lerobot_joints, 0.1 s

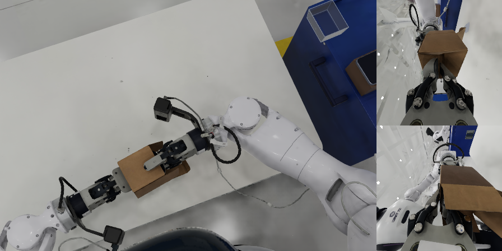R joints -48 -59 44 -70 45 -16 70, 385 -26 222, -7 100 4, 0 4 -100, 2. L joints 48 -51 -32 -78 135 20 49, 387 23 191, 11 -99 -6, -2 6 -100, 0. Camera 203 -40 1126, 25 -11 -96, -42 -91 0
{"right_j1.pos": -48.3, "right_j2.pos": -58.8, "right_j3.pos": 44.4, "right_j4.pos": -69.5, "right_j5.pos": 44.6, "right_j6.pos": -16.2, "right_j7.pos": 70.5, "right_grip.pos": 1, "left_j1.pos": 47.8, "left_j2.pos": -51.1, "left_j3.pos": -31.8, "left_j4.pos": -78.1, "left_j5.pos": 134.7, "left_j6.pos": 19.5, "left_j7.pos": 48.5, "left_grip.pos": 0}

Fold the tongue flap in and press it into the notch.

{"right_j1.pos": -48.3, "right_j2.pos": -58.8, "right_j3.pos": 44.4, "right_j4.pos": -69.7, "right_j5.pos": 44.6, "right_j6.pos": -16.1, "right_j7.pos": 70.5, "right_grip.pos": 0, "left_j1.pos": 48.7, "left_j2.pos": -47.1, "left_j3.pos": -32.9, "left_j4.pos": -78.3, "left_j5.pos": 132.0, "left_j6.pos": 21.6, "left_j7.pos": 52.3, "left_grip.pos": 0}
